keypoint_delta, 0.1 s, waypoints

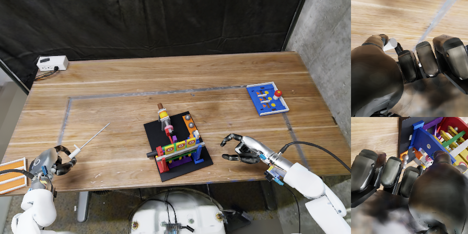R 179 754 353, -91 42 -3, -5 -16 -99, 36, tips -20 -143 240, -19 -188 241, 3 -143 142, 23 -147 143, 40 -148 124. L -395 791 348, 25 86 44, -79 -8 61, 15, tips -40 154 229, -41 178 229, -19 151 138, 1 153 133, 18 163 120. Camera 875, 0 83 55, 100 0 0

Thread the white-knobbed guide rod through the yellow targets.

R499500500501502504500500495t500499500i500501500m500500500r500500500 L534490465526501484498499496t500499500m500500500
